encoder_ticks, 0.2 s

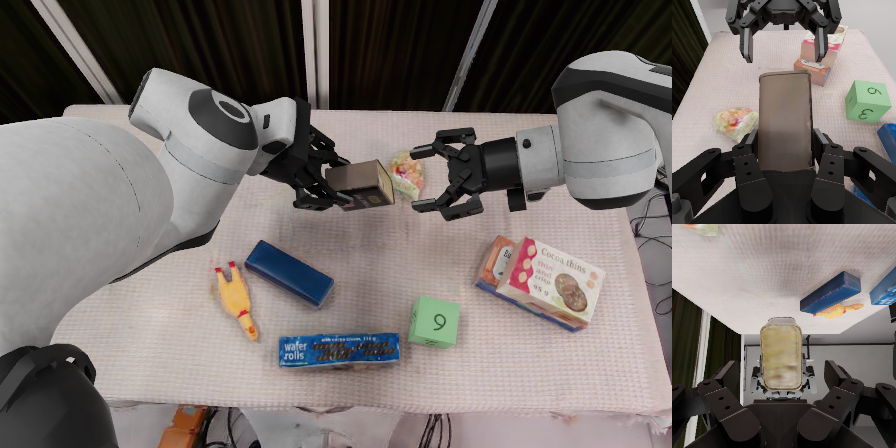R joints -26 18 18 -123 62 108 -3, 529 -126 198, -1 90 -43, -100 -1 0, 85. L joints -23 14 11 -126 -71 125 84, 527 -10 181, 1 -76 -64, -100 -1 -1, 49. Camera 180 2 852, 38 -1 -93, 4 -100 2
1754,2258,2254,643,2759,3277,2010,85,1786,2211,2172,618,1235,3476,3002,49

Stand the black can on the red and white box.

1786,2274,2278,632,2796,3327,2001,85,1786,2210,2172,617,1235,3474,3002,9
